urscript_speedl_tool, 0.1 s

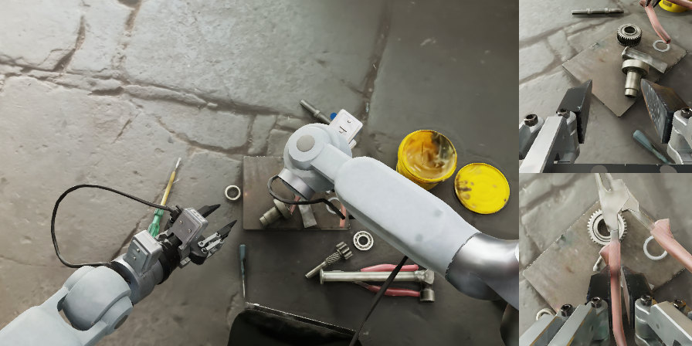R 106 1071 422, 8 96 27, 77 11 -63, 10. L -63 1042 336, 59 53 61, 72 0 -69, 41. Camera 1187, 0 93 37, 100 0 0

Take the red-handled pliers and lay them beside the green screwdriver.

speedl(in_tool([-0.110, -0.045, -0.041, -0.12, 0.04, 0.24]), a=5) # right
rq_move(255) # right
speedl(in_tool([0.029, 0.010, 0.019, -0.22, 0.12, 0.16]), a=5) # left
rq_move(150) # left
